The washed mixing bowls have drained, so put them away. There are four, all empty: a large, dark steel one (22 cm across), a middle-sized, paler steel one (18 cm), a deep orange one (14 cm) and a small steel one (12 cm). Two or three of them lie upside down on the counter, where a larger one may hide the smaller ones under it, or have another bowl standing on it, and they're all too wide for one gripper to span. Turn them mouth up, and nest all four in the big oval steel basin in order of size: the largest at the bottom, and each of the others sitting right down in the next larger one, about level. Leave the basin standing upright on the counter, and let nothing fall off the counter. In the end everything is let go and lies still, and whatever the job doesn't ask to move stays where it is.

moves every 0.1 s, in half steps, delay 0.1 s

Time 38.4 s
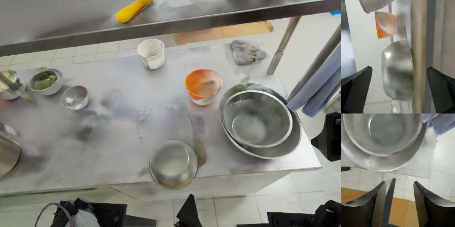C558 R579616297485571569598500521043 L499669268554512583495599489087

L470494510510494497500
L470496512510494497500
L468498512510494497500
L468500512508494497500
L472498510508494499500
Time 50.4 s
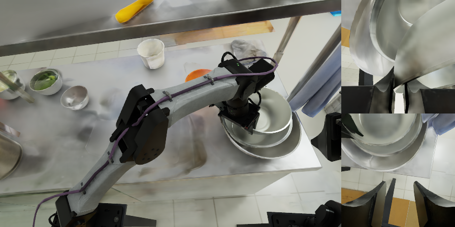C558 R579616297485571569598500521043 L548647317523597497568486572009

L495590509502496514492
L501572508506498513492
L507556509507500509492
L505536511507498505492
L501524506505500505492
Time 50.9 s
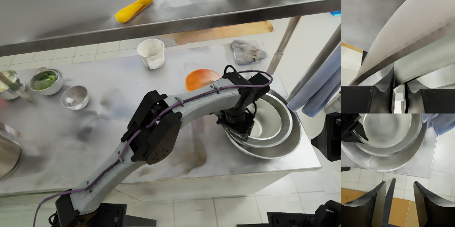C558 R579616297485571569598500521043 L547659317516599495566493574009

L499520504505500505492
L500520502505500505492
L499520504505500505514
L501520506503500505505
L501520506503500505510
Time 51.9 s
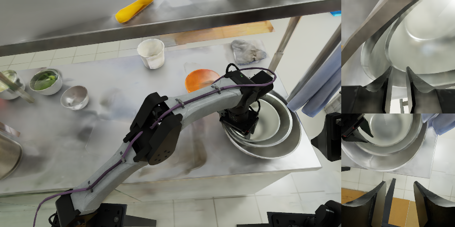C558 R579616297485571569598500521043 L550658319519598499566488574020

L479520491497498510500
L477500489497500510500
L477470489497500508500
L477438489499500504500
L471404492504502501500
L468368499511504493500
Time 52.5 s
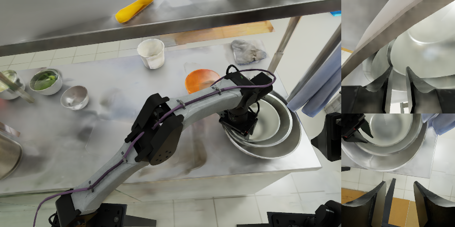C558 R579616297485571569598500521043 L549659319516599498566490574020

L437362513517508494500
L409376527523512497500
L373422542525514506506
L348462561529512510506
L335492565529512512506
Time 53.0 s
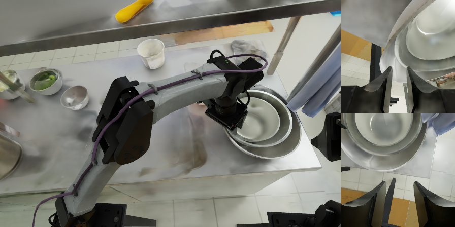C558 R579616297485571569598500521043 L533644319513599504570488570024

L337502564529514510500
R490502529502494498500 L347500565529514506505
R479502560504488499500 L351498568530516504500
R446514595500474498500 L348498571530514504500
R424524618498468498500 L346498571530514504500
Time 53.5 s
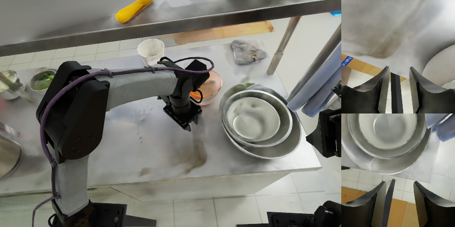C558 R576617301480571567596500528043 L497650328502599512573491568031

R405528628503468496500 L344496571528514504505
R400522631509472495500 L344494571527514506505
R395520626513476494500 L342490572527514506505
R391516626515478494500 L340488570527514506500
R388522619515480494500 L339486568527514508500
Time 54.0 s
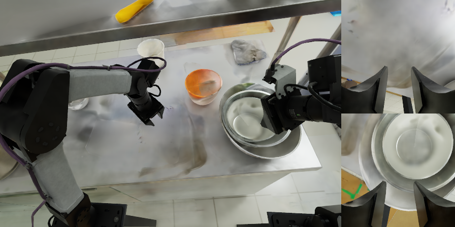C558 R554628320464578552584502555043 L464655339497598520574489567037

R385530611515484494500 L339484566527512508500
R384532605513486494500 L340482562529512508505
R382532602511486493500 L338480560529512508505
R386528605509490493500 L338480556531514508500
R392528606507492493500 L342478556533514509500
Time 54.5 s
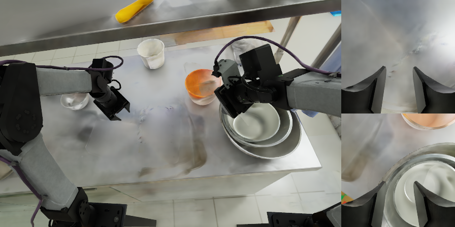C558 R529637339459578547572497569043 L429657349491595529573487567042

R398524609503494492500 L343482552533516511500
R402522609501494492500 L343486550531516510500
R424516590499498494500 L343490550529516512500
R446518565497500493500 L343494554528514514500
R478524523493502493500 L341484568530516516500
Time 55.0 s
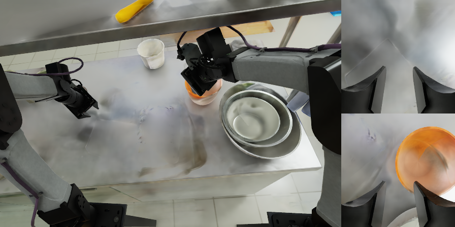C558 R507637363455574550567492573043 L395658355484590540573483567042

R498530502491502493500 L340474574532516519500
R506534487489502492500 L341468580532516519500
R506532487489502492500 L343466579529514520500
R506532489491502493500 L375466571526512518500
R503530490491502493500 L407468559522510515500
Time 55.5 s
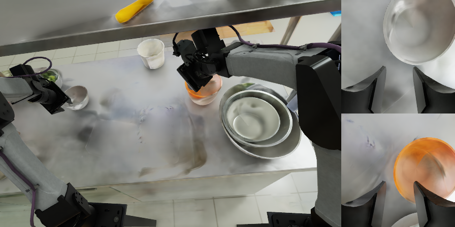C558 R505637365455575549567491574043 L362657366476583551575482564042

R503526492493502495500 L452472542517510510500
R501516494495502495500 L477476531513510506500
R500504498 L489480523512508504500
L489482519510508503500
L490482517510506503500
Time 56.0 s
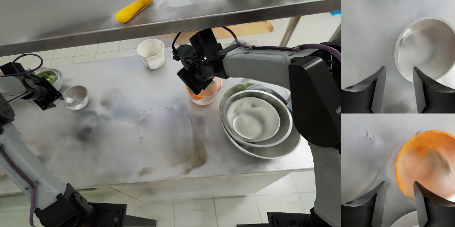C558 R505641364458578547567492574043 L354656370473580554576483562042

L490482517510506503500
L490484515510506503500
L490486513508504503500
L493490509506502503500
L497492506
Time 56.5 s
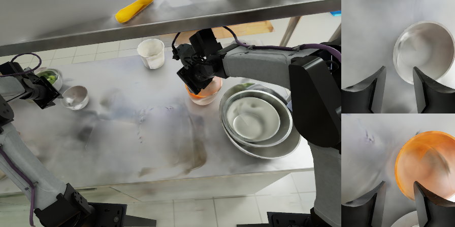C558 R505641364458578547568492573043 L353655372474578558578482560042

L500496502
hold
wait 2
R495508505504500503500 L497508504
R490518511 L495516507502500500500
R486542516506500503500 L490534515
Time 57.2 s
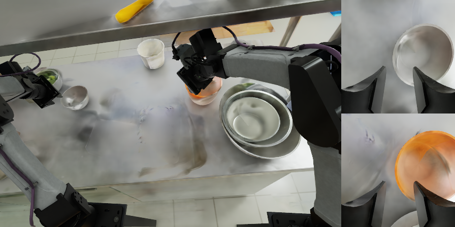C558 R505641364459578547568492573043 L353654373474577559579481559042

R481560520506500503500 L488552516
R477570523506500503500 L487564518
R477572523506500503500 L488568516
R481554521505500505496 L490552515
R483534522507500505500 L492538513500498500500
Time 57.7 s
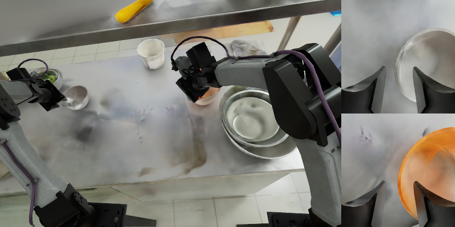C558 R503657365460580544568493573043 L351665375474577558579481559042

R484504524509500505500 L495518509
R484488524511500506500 L495506509
R485484520511500506486 L497502504500498500484
R488486516509500505486 L500506502500498500484
R490488513507500505492 L500508500500498500490
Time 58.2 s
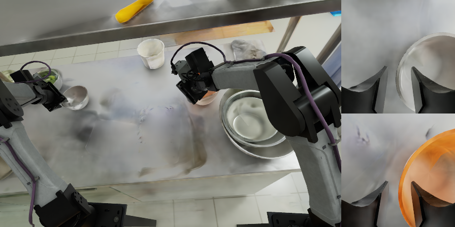C558 R502660366460580544568493573030 L350667376474577559579481559032

R492490513507500505500 L500508500
R492490511508500503500 L502508498
R495494507 L503508496
R498496502502500500473 L502506498498500498474
R500500500500500500474 L500504498498500500474
